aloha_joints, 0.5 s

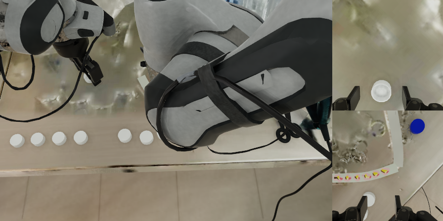R joints 69 9 -14 -137 5 146 102, 290 26 86, 0 0 -100, -78 -63 0, 45. L joints -14 17 0 -139 1 156 33, 470 258 17, 0 0 -100, -76 -65 0, 66. Camera -17 8 700, 47 7 -88, -3 -99 -10
[-0.251, 0.291, -0.008, -2.434, 0.024, 2.719, 0.575, 0.73, 1.196, 0.158, -0.237, -2.389, 0.080, 2.548, 1.785, 0.50]

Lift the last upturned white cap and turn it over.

[-0.252, 0.294, -0.007, -2.432, 0.023, 2.719, 0.575, 0.29, 1.171, 0.155, -0.227, -2.380, 0.185, 2.542, 1.679, 0.95]
